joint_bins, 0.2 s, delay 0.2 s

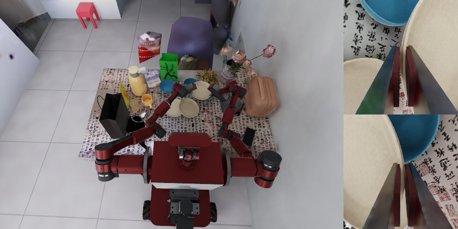R joints 144 -100 -67 -68 -2 99 22, 648 -236 152, 38 31 -87, -45 -76 -47, 4. L joints -133 -124 117 -52 1 67 -56, 680 -66 153, 42 -42 -80, 13 -85 52, 5. Camera -169 49 1375, 46 3 -89, 3 -100 -2

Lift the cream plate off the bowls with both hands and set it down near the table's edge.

123 126 126 95 125 151 134 0 133 123 134 110 127 147 131 0
